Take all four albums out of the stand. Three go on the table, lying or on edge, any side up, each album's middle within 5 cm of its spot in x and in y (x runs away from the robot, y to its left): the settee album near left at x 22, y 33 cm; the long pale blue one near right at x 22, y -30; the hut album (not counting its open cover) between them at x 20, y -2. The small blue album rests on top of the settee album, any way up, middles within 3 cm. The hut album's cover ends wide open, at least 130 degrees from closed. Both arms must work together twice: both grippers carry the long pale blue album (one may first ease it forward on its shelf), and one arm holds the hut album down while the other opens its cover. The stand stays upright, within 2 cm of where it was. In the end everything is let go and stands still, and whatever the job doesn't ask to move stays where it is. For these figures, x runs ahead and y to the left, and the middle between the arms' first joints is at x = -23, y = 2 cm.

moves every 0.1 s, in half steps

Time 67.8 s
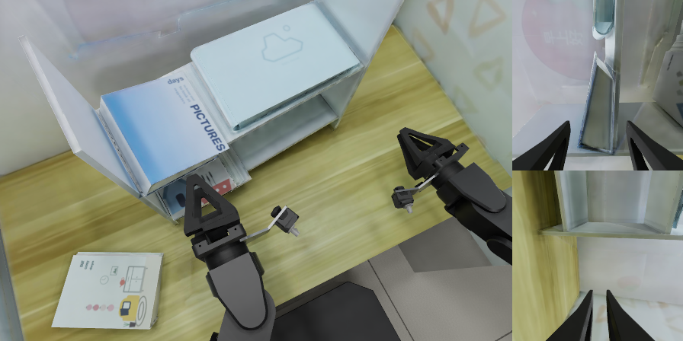C571 R567640318447517583491401514013e648603232 L479610285457500590499600500056e468622171

L501496521
L502498514
L503496512
L503496512
L503496512
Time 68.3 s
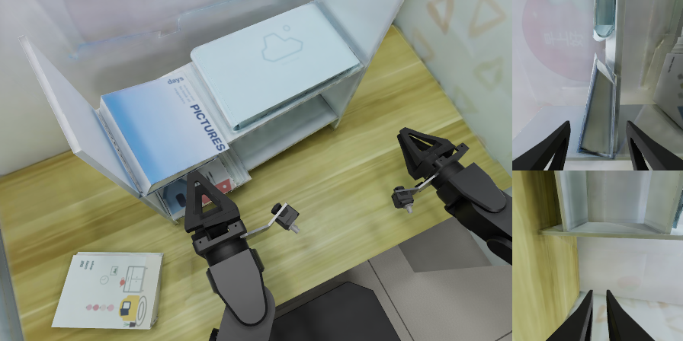C571 R567640318447517583491401514013e648603232 L479610286457500590499600500056e468622172

L503496512
L499498506
hold
hold
hold
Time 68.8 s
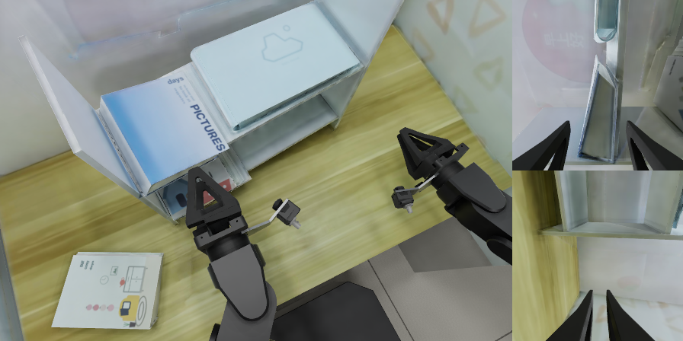C571 R567640318447517583491401514013e648603232 L480610287457500590500600500056e469622174

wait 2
L492500512
L484500524
L480498528
L482498525
L492504512
